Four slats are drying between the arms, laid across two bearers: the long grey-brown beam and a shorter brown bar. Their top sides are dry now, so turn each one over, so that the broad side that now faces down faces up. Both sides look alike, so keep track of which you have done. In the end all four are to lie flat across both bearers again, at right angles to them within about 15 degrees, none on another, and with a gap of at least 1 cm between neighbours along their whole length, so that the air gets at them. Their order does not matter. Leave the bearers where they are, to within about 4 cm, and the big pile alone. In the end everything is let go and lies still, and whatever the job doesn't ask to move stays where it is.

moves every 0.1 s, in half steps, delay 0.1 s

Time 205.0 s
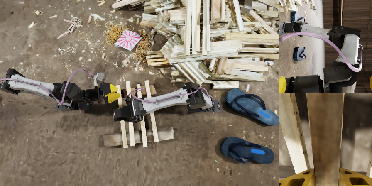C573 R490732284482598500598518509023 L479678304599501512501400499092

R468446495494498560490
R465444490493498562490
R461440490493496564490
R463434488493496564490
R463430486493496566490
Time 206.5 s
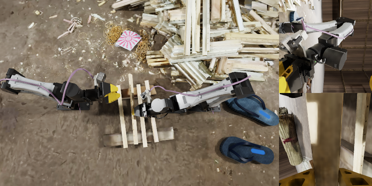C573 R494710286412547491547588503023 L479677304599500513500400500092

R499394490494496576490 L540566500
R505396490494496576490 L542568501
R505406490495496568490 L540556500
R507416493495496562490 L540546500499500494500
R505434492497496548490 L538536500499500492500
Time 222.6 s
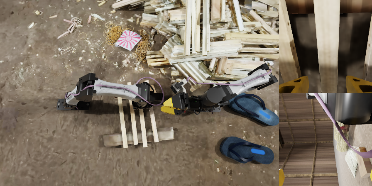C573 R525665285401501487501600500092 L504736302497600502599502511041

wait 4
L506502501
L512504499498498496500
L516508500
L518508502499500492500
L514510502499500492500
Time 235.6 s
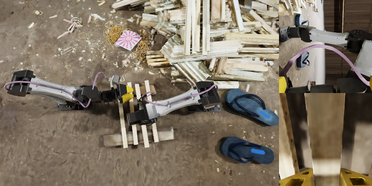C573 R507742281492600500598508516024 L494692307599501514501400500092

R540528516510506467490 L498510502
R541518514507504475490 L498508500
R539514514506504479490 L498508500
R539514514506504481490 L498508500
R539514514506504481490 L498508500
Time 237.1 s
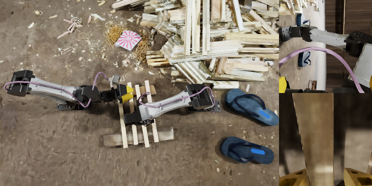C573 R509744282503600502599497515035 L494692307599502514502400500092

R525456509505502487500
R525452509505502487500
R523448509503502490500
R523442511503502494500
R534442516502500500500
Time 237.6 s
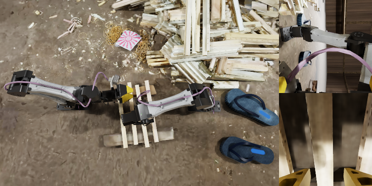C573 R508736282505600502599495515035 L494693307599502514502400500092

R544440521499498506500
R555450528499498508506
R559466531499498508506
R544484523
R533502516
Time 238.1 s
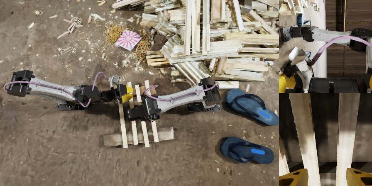C573 R515729286501600501599499514040 L494693307599502514502400500092

R525510511
R525510511
R519506508
R513502507
R513504505
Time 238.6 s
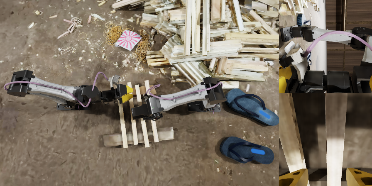C573 R518734287501600501599499515040 L494693307599502514502400500092

R513502505
R515500506502500500500
R517500506502500498500
R517496506
R517496506
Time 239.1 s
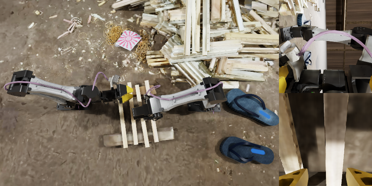C573 R519736288501600501599499515040 L494693307599502514502400500092

R515494506
R515494506
R515494506
R515494506
R513492505
R510492503
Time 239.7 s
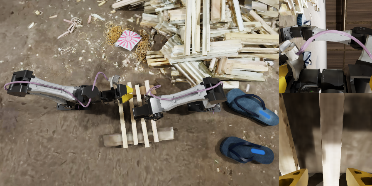C573 R520736288502600501599498515040 L494693307599502514502400500092

R508494503
R510498503
R508498503
R508498503
R508498503
R508498503
R508498503
R508498503
R508498503
R508498503
R506498503
R504498502
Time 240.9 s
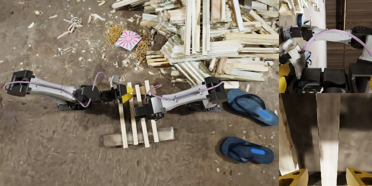C573 R521735288501600501599498515040 L494693307599502514502400500092

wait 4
R496504502502500502500
R490508501502500504500
R488516501501500506500
R484524498501500508500
R484528498501500508500
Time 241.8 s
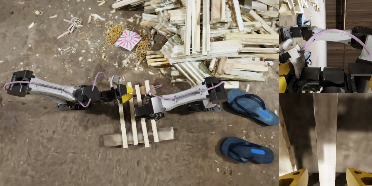C573 R521736288502600502599498515040 L494693307599502514502400500092

R482528498499500510500
R480530498499500510500
R480530498499500512500
R480534496499500512500
R484538498499500512500
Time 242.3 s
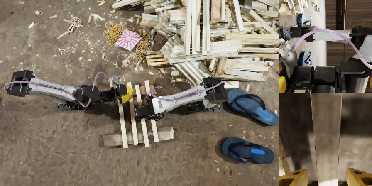C573 R521741288499600502599500515040 L494693307599502514502400500092

R488530499499502508500
R490522499
R488510499499500506472
R488508499500500504472
R488506499500500504484
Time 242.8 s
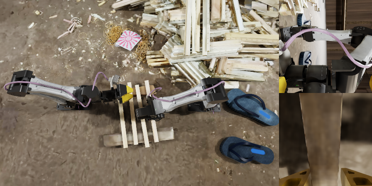C573 R522745289498600502599502515026 L494693307599502514502400500092

R490506499500500504490
R490506499500500504490
R490506499500500504490
R496494500502500500490
R502484500502500498490
R496460500502500504490
R486438498499502510490
R470422497497500528490
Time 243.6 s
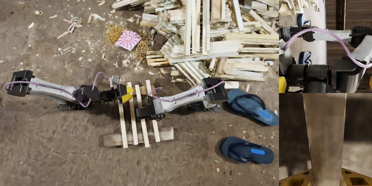C573 R523744289499600502599500515023 L494693307599502514502400500092

R462420494494500538490
R464428494493500546490
R464440494492500551490
R468452495494502554490
R466452494494502556490
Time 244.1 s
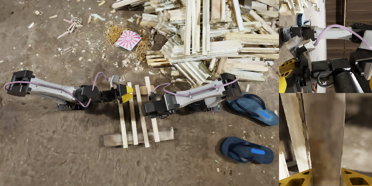C573 R521730289477597498596523514023 L494693307599502514502400500092

R459448491492500557490
R455442489492500559490
R453438489489500561490
R453436489489500561490
R451432489489500563490
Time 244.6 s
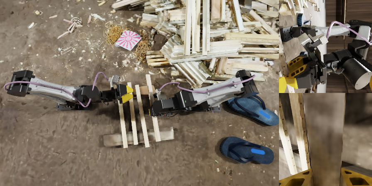C573 R520722289450586495585550513023 L494693307599502514502400500092

R451428489491500565490
R449424486491500565490
R451420487491500567490
R449414486488498569490
R451410489488498569490
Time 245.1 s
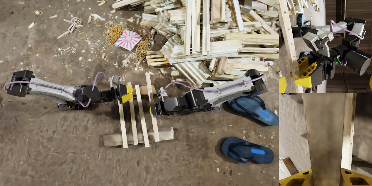C573 R518715289426567492566574510023 L494693307599502514502400500092

R451404487490498571490
R453398489490498573490
R457394489490498575490
R461388488490498577490
R463386490490498577490 L506502499
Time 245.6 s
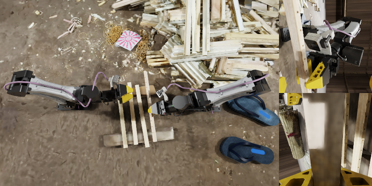C573 R513707288408539489538592505023 L494693307599502514502400500092

R469384491490498577490 L512504497
R473398489490498569490 L533512496
R477416491493498562490 L549516493
R483440492495498546490 L557510492
R489452493498496534490 L555486494499500488500
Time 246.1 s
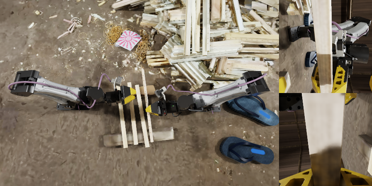C573 R510701288402515488515599501023 L498700307599508514508400499092

R493458493499496526490 L549468493498500484500
R493458493500498522490 L543462495498500484500
R493464493500496520490 L537466496500500486500
R495466493500498518490 L532472497499500488500
R495468493500496518490 L530478497499500490500
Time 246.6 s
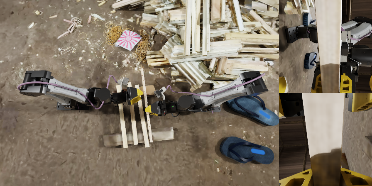C573 R509700288401509488509600501023 L506700307599506514506400500092

R495468493498496516490 L524480499499500492500
R495468493498496516490 L524478499499500492500
R495468491500496516490 L526478501499500492500
R495468491500496516490 L526480501499500492500
R495468493498496516490 L520482500499500492500
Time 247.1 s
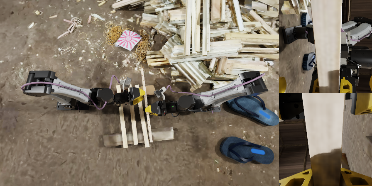C573 R509700288401509488509600501023 L508700307599505514505400500092

R495468493498496516490 L514482500499500492500
R495468493500496516490 L512480497499502492500
R495468491500496516490 L512482497499502494500
R495468491500496516490 L512484497
R495468491498496516490 L512484497
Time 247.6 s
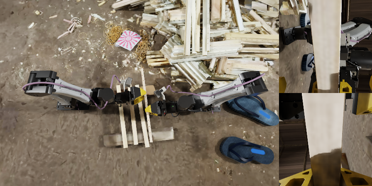C573 R509700288401509488509600501023 L509700307599505514505400500092

R495468493498496516490 L512484497
R495468493498496516490 L512484497
R495468493498496516490 L510488499
R495468491500496516490 L506494499
R495468491500496516490 L502496500
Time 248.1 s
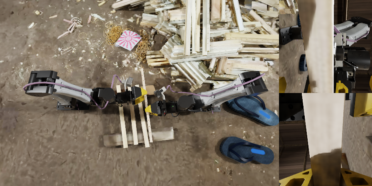C573 R509700288401509488509600501023 L510698307599503514503400500092

R497470492500496516490 L502496500
R497470494498496514490 L502496500
R497472494498496514490 L502496500
R497472494498496514490 L502496500
R497472494498496514490 L502496500
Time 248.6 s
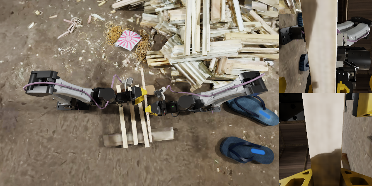C573 R509700288401508488508600501023 L510698307599503514503400500092

R497474494498496514490
R497474494499496512490
R497474492499496512490
R497474492499496512490
R497474494499496512490 L500500500500500500460
R497474494499498512490 L500500500500500500460
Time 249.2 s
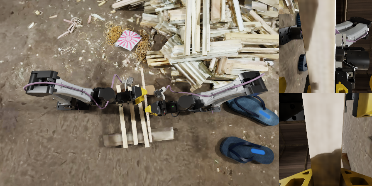C573 R509699288401507488507600501023 L511698307599502514502400500083

R497474494499496512490 L500500500500500500460
R497474494499496512490 L500500500500500500460
R497474494499498512490 L500500500500500500468
R499478492499496510490 L498496500500500498487
R497480494499496510490 L498496500500500498490
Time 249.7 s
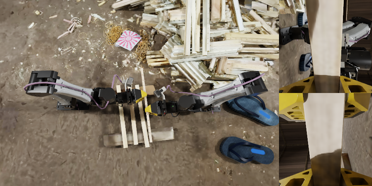C573 R509699288401506488506600501023 L511698307599503514503400500024

R497480494499498510490 L498496500500500498490
R497480494499496510490 L498496500500500498490
R497480494499496510533 L498496500
R497480494499496510533 L498496500
R499480494499496510522
R499480494499496510500
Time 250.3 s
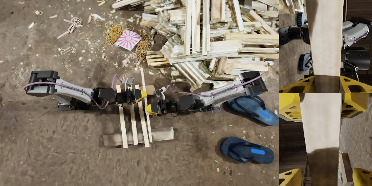C573 R509699288401506488506600501055 L511698307599502514502400500024

R499482494499498510500
R499484494499498508500
R512484497499498508538 L496504500
R528486499501498506538 L492506499
R556478500501498506521 L492530499499500508490
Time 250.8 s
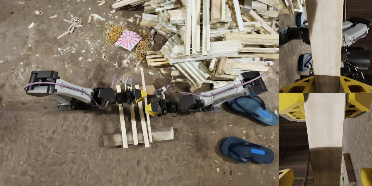C573 R510698288401504488504600500091 L511698307599502514502400500024

R575472498 L490556499498500516490
R557482498 L492554497498500516490
R551486497 L498570498499500530490
R551490495505502490500 L502586498497500544490
R539500494505502489500 L502576498498500540490
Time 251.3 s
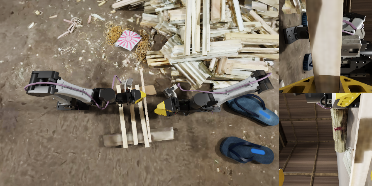C573 R522690287401498486498600499092 L510703307599509514509400501024

R541470494503502494500 L504570498495500546490
R537452492503504494500 L506568501494500552490
R527458491502504496500 L504556500495500544490
R525448495502506498500 L500560502495498548490
R523446496502508498500 L498572504494498558490
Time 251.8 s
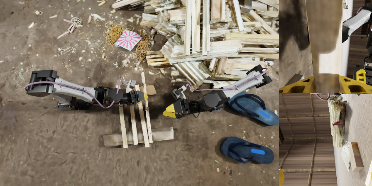C573 R531683284401499484499600499092 L512710306595530513530405503024

R521444490502506496500 L500572504493498564490
R519438492 L498572504493498568490
R512454503502508500500 L490578503492498572490
R508470505502508500500 L484586502492498576490
R501484506502506500500 L475586503494498576490
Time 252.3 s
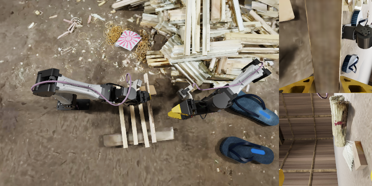C573 R535674281401500485500600500092 L516716307581557512557418506024

R500486502 L470584503494498576490
R500482502 L462580502494498576490
R500480502 L459578504492498576490
R500480500 L453576503492498578490
R500480500 L447572504494498578490
